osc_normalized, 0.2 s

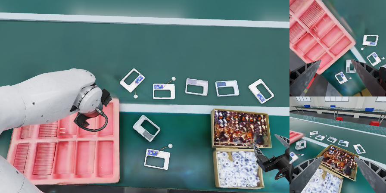R 259 -397 196, 77 31 -55, 38 -92 1, 82. L 328 175 197, -1 0 -100, 79 -61 0, 82. Camera 100 6 1084, 32 1 -95, 3 -100 0

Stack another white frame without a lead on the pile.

[0.000, 0.000, 0.000, 0.000, 0.000, 0.000, -0.99, 0.000, 0.243, 0.169, 0.000, 0.000, 0.000, -1.00]
